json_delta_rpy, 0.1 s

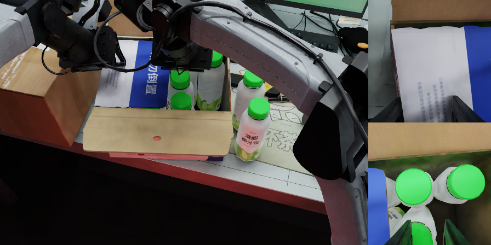R 375 -45 208, 50 -15 -85, -20 -98 6, 29. L 392 105 191, 34 -38 -86, -20 -92 33, 44. Camera -121 -6 751, 54 -3 -84, -6 -100 0

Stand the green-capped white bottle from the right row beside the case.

{"right": {"position": {"x": -0.6, "y": -7.8, "z": -5.1}, "rotation": {"roll": 0.3, "pitch": -0.3, "yaw": 0.0}}, "left": {"grip": 0.42}}
